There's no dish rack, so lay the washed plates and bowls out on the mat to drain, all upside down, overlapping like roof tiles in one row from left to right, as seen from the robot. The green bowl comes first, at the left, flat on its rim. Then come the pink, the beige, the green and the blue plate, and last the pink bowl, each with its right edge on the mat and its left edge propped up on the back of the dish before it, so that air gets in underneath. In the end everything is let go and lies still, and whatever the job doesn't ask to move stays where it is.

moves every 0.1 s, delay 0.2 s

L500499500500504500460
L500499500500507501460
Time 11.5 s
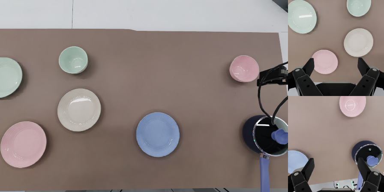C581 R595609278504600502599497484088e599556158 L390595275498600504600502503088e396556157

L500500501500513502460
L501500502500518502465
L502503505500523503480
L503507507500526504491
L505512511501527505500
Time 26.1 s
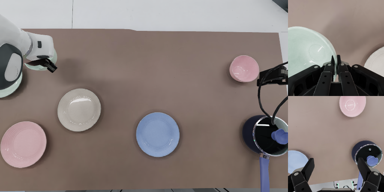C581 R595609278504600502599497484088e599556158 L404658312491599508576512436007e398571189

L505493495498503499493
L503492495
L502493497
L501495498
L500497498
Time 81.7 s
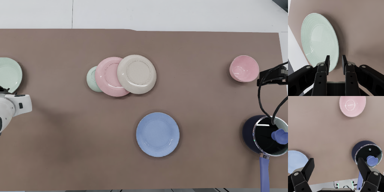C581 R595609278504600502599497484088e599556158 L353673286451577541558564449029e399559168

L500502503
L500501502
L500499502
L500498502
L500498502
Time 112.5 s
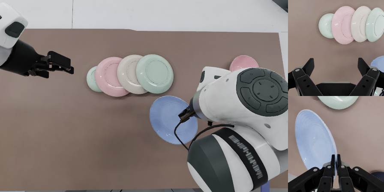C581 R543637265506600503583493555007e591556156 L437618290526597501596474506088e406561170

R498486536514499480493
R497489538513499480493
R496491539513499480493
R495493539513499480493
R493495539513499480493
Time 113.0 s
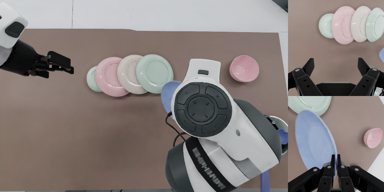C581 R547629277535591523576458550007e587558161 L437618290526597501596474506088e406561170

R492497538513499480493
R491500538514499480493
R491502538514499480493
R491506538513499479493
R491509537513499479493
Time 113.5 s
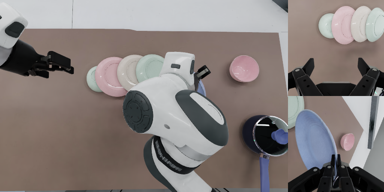C581 R547626291559571539559429538007e581564172 L437618290526597501596474506088e406561170

R490514537513499479493
R489517536513499479493
R489524534513499479493
R489529532513499479493
R490534526512499481493
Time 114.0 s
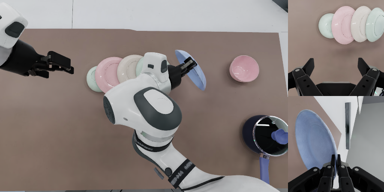C581 R546629304576542550535409522007e571574183 L437618290526597501596474506088e406561170

R492537522510499483493
R494535515508499486493
R495532510506499489493
R496524506503499493493
R497517504500499497493
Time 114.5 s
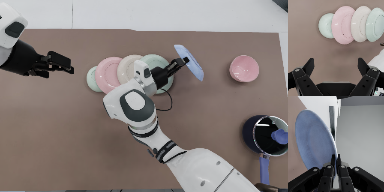C581 R544641312583515554513401507007e561587191 L437618290526597501596474506088e406561170

R496510502498499499514
R496506500497499501508
R490509496494499507523
R485515491489499512513
R482522488485499517528
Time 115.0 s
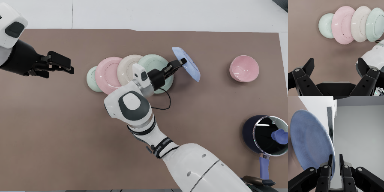C581 R543646313583510555509401504017e558592193 L437618290526597501596474506088e406561170

R483526487482499521516
R487526489481499522528
R490526490480498523516
R493527492480498523529
R495528492480497523516
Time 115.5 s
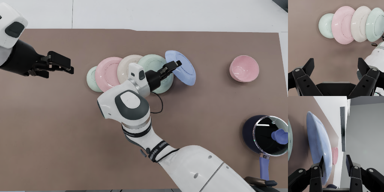C581 R537651310580530552527405514051e560591193 L437618290526597501596474506088e406561170

R497529493481497522528
R498529494481497522516
R496529491481496522514
R493528489482496523500
R489520486486496517500
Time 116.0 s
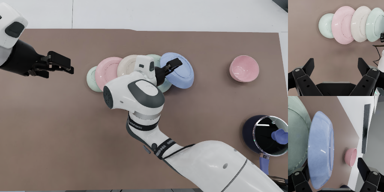C581 R537660311569558544550418529087e566588195 L437618290526597501596474506088e406561170

R486512483490496511500
R483505479493496507500
R480502478494496505500
R482498478494496504500
R484494478495497503500
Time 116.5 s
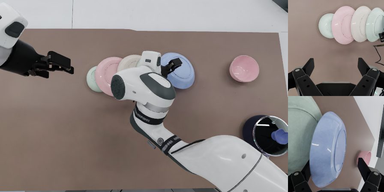C581 R535665310559571539561429536088e570587196 L437618290526597501596474506088e406561170

R484486477493498506500
R482479475490498510500
R483466477487498515500
R485456480484497519500
R490450484483497522500
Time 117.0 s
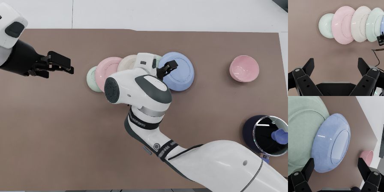C581 R529661306556574537564433538088e570585195 L437618290526597501596474506088e406561170

R493448488482496524500
R494465490486496518500
R493482491490496512500
R490497491493496507500
R487505489494496505500
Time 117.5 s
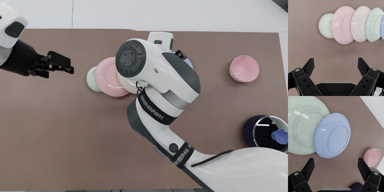C581 R529643304538589525576454546088e576580193 L437618290526597501596474506088e406561170

R487506490495496505500
R488505491495496504500
R491504493496496503500
R496503496498497502500
R499502499
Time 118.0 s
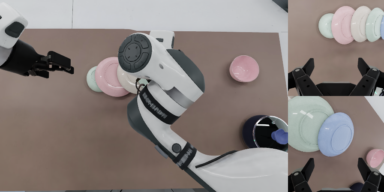C581 R526643302535591522577459549088e576580193 L437618290526597501596474506088e406561170

hold
hold
hold
hold
hold
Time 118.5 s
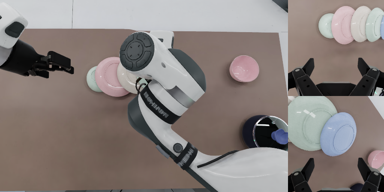C581 R526643302533592521576461551088e577580193 L437618290526597501596474506088e406561170

hold
R501498499
R501498499
R501498499
R501498499
R501498499
R501498499
R501498499
R501498499
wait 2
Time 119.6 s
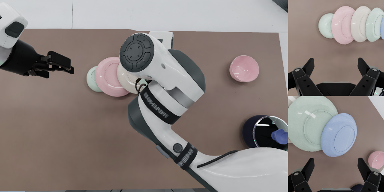C581 R525644302533592522576461552088e577580193 L437618290526597501596474506088e406561170

hold
hold
hold
R503499500498503503460
R505498499497506505460
R519497499494509509460
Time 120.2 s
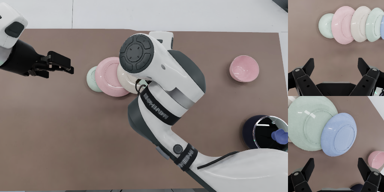C581 R525644302533592522576461552087e577579192 L437618290526597501596474506088e406561170

R532496500493511512468
R528496501494509510484
R533498501495507509491
R533501500495505508500
R537503500495505508500
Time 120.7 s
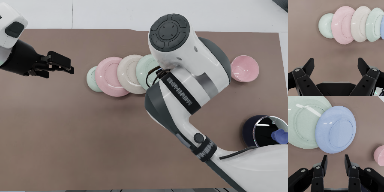C581 R535643303525596513585472543039e582578193 L437618290526597501596474506088e406561170

R529503500496503507500
R531503501497502507500
R533503501497501507500
R538504502497502507500
R530502501497501506500
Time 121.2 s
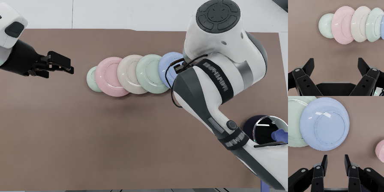C581 R549644304518598507591481536039e590575192 L437618290526597501596474506088e406561170

R532503502497501506500
R532503503498501506500
R537504504498501507500
R530503504498500506500
R532504504498500505500
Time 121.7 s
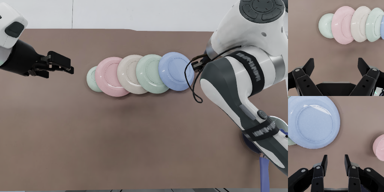C581 R563645305511599503594488531039e597573190 L437618290526597501596474506088e406561170

R533504505499500505500
R537505506499500506500
R530503504499500505500
R532504505499500506500
R533504505499500506500
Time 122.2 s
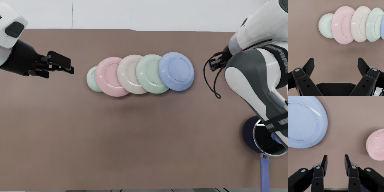C581 R578648307506600501596494526039e602572190 L437618290526597501596474506088e406561170

R537505507499500506500
R529504506499500505500
R529506508499500506500
R530508509499500506500
R535510511499500507500
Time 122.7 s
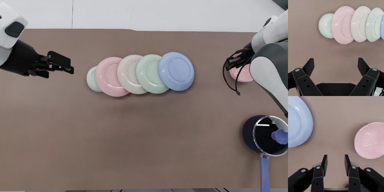C581 R593649308501600499598499522039e608573189 L437618290526597501596474506088e406561170

R527510512500499506500
R528512514500499507500
R529513516500499508500
R534514518500500508500
R527511518500500507500
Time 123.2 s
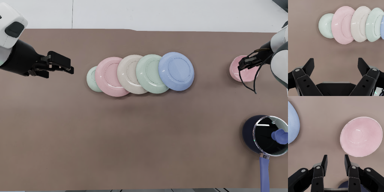C581 R607652308496600498598504517039e612573190 L437618290526597501596474506088e406561170

R528512520500500507500
R529513521500500508500
R534514521500500509500
R527512519500499508500
R528515518499499508500
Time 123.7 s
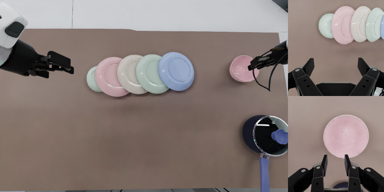C581 R621656310491600498599509512039e618577192 L437618290526597501596474506088e406561170

R526516518499500508500
R525517517499500508500
R522516517499499508500
R516513515500498507500
R510513514500498506500
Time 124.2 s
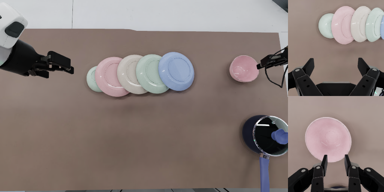C581 R634661312485599498599515508039e623583195 L437618290526597501596474506088e406561170

R505513512500498506500
R502513511500498506500
R502512510500498505500
R502512510500498505500
R502512510500498505500
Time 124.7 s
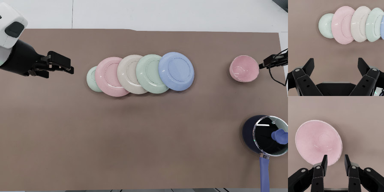C581 R639665314481598498598519505039e627587198 L437618290526597501596474506088e406561170

R502512510500498505500
R501511510500498505500
R500508510501497504500
R499506510501497504500
R498504509501496503500
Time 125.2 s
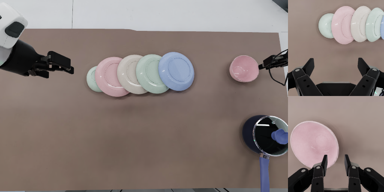C581 R640668314479598498598521503039e628589199 L437618290526597501596474506088e406561170

R497503509501496503500
R497503509501496503500
R497503509501497503500
R498503509501497503500
R499499509
R501495508
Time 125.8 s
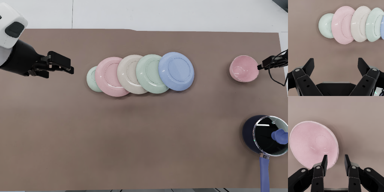C581 R640670314477597498597523505039e629591200 L437618290526597501596474506088e406561170

R501492506
R501493503
R501495500
R501498498
R500500497
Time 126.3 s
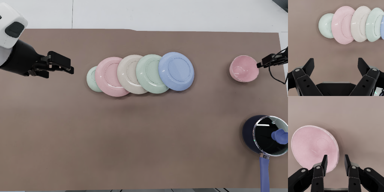C581 R640670317475597498597525507039e629594202 L437618290526597501596474506088e406561170

R500501497
R500501497
R500501497
R500501497
R500501497
R500501497
R500500498
hold
R501498499
R501498499
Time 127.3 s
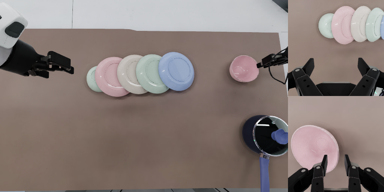C581 R640670317475597498597525507039e629594201 L437618290526597501596474506088e406561170

R501498499
hold
hold
hold
hold
R498510501
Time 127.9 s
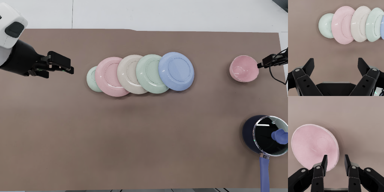C581 R640669316476597498597525507039e629593201 L437618290526597501596474506088e406561170

R495518501
R493526500
R493529500
R494526500
R495521501
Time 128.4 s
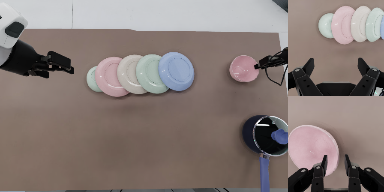C581 R639674316476597499597524507039e629593201 L437618290526597501596474506088e406561170

R496515502
R497510503
R498506504
R498504504
R499503504500500500462
